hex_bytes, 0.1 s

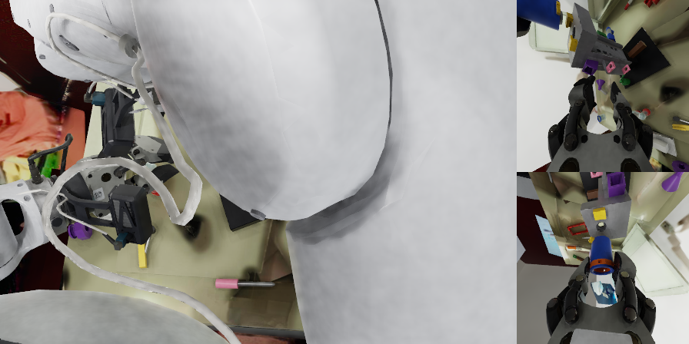R -156 562 287, 23 97 7, -16 -3 99, 39. L -281 659 269, 73 47 49, -12 80 -59, 24. Camera 847, -21 92 34, 97 23 0

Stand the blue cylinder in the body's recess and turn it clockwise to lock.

81F80580180D7EB7E3FFF800800800800800800CBA
